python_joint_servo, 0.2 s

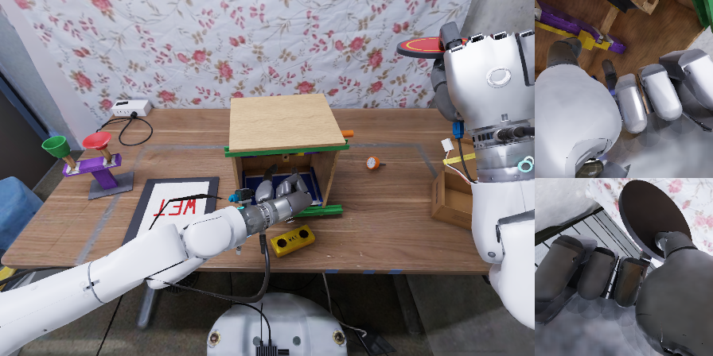R joints -92 -53 0 -149 -97 -46 -6, 452 -242 450, 95 -28 -12, -15 -8 -99, 6, tips -51 -156 224, -52 -168 226, -20 -142 134, -1 -145 130, 17 -145 120. L joints 46 52 54 -132 175 -19 3, 479 -9 166, 95 -9 31, -3 -98 -20, 35, tips -77 146 216, -78 192 217, -35 150 115, -16 152 116, 7 157 113. Camera 42 28 609, 68 1 -74, 0 -100 -1
right.servo_j([-1.599, -0.933, -0.008, -2.593, -1.692, -0.798, -0.103])
right.gripper.move(0.006)
right.move_thumb(-0.051, -0.156, 0.224)
right.move_index(-0.052, -0.168, 0.226)
right.move_middle(-0.020, -0.142, 0.134)
right.move_ring(-0.001, -0.145, 0.130)
right.move_little(0.017, -0.145, 0.120)
left.servo_j([0.808, 0.908, 0.935, -2.309, 3.052, -0.324, 0.054])
left.gripper.move(0.035)
left.move_thumb(-0.077, 0.146, 0.216)
left.move_index(-0.078, 0.192, 0.217)
left.move_middle(-0.035, 0.150, 0.115)
left.move_ring(-0.016, 0.152, 0.116)
left.move_little(0.007, 0.157, 0.113)

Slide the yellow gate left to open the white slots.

right.servo_j([-1.597, -0.898, 0.008, -2.572, -1.756, -0.829, -0.011])
right.gripper.move(0.000)
left.servo_j([0.700, 0.902, 1.061, -2.302, 3.060, -0.382, -0.024])
left.gripper.move(0.034)
